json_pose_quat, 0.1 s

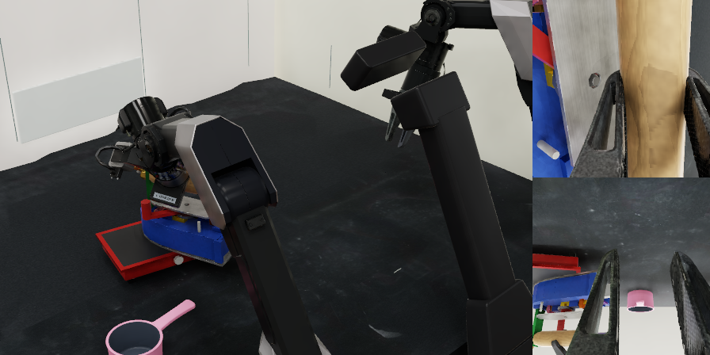R 318 -216 178, 4 44 -90, -100 7 -1, 31. L 479 168 168, 50 -56 -66, 25 -64 73, 32. Camera -491 881 843, 64 -60 -49, -68 -73 0
{"right": {"position": [0.318, -0.216, 0.178], "rotation": [0.168, -0.666, 0.710, 0.153], "gripper": 0.031}, "left": {"position": [0.479, 0.168, 0.168], "rotation": [0.363, 0.884, 0.223, 0.193], "gripper": 0.032}}

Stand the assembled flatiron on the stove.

{"left": {"position": [0.489, 0.176, 0.191], "rotation": [0.347, 0.855, 0.290, 0.253], "gripper": 0.014}}
